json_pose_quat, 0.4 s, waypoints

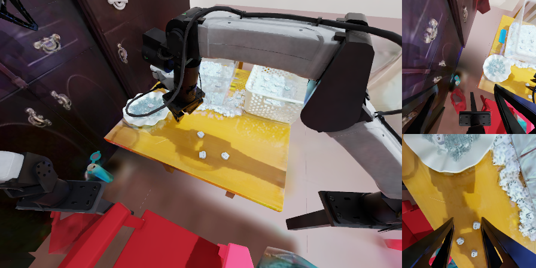R 239 86 81, 10 19 -98, 74 -67 -6, 46. L 280 445 318, 50 2 -87, 0 -100 -2, 98. Camera -83 0 424, 59 6 -81, 5 -100 -3
{"right": {"position": [0.239, 0.086, 0.081], "rotation": [0.068, -0.911, -0.399, -0.085], "gripper": 0.046}, "left": {"position": [0.280, 0.445, 0.318], "rotation": [0.009, -0.966, 0.000, -0.258], "gripper": 0.098}}

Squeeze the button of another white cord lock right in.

{"right": {"position": [0.218, 0.040, 0.076], "rotation": [0.010, -0.934, -0.356, -0.013], "gripper": 0.048}}
